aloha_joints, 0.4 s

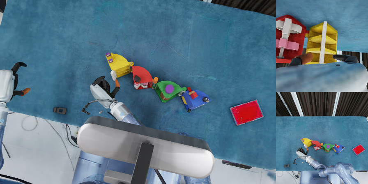R joints 91 -116 5 -66 -47 54 -103, 422 160 112, 85 -12 -52, 8 99 -9, 45, tips 2 97 118, -9 135 136, -13 79 74, -29 85 66, -47 88 59. L joints -14 -58 8 -106 68 94 3, 332 441 225, 46 -38 -80, 89 23 40, 77, tips 1 85 130, 13 154 135, 23 76 92, 36 81 76, 55 87 71. Camera 216 -5 1103, 18 4 -98, 23 -97 0
[-0.252, -1.014, 0.147, -1.843, 1.180, 1.643, 0.058, 0.74, 0.001, 0.085, 0.130, 0.013, 0.154, 0.135, 0.023, 0.076, 0.092, 0.036, 0.081, 0.076, 0.055, 0.087, 0.071, 1.581, -2.029, 0.094, -1.152, -0.821, 0.943, -1.799, 0.44, 0.002, 0.097, 0.118, -0.009, 0.135, 0.136, -0.013, 0.079, 0.074, -0.029, 0.085, 0.066, -0.047, 0.088, 0.059]

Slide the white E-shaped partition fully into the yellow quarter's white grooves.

[-0.252, -1.014, 0.147, -1.843, 1.180, 1.643, 0.058, 0.80, 0.001, 0.085, 0.130, 0.013, 0.154, 0.135, 0.023, 0.076, 0.091, 0.036, 0.081, 0.076, 0.055, 0.087, 0.071, 1.606, -1.911, 0.028, -1.236, -0.842, 0.793, -1.763, 0.53, 0.002, 0.097, 0.117, -0.009, 0.135, 0.136, -0.013, 0.079, 0.074, -0.029, 0.085, 0.066, -0.047, 0.088, 0.059]
